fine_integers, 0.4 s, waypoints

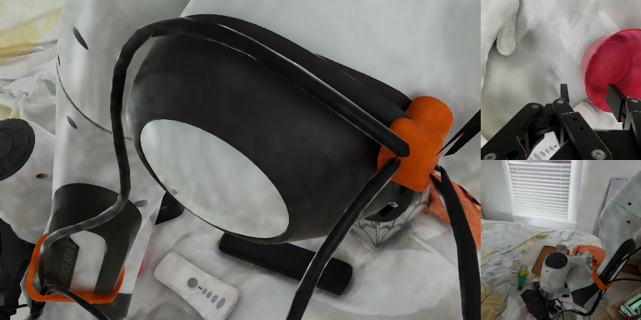R 241 591 103, 12 11 -99, 93 35 15, 44. Camera -122 205 862, 57 23 -79, 13 -97 -18
24116,59125,10276,17581,25463,2505,4412

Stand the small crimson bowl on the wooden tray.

24417,59469,9884,17848,25366,2876,4444
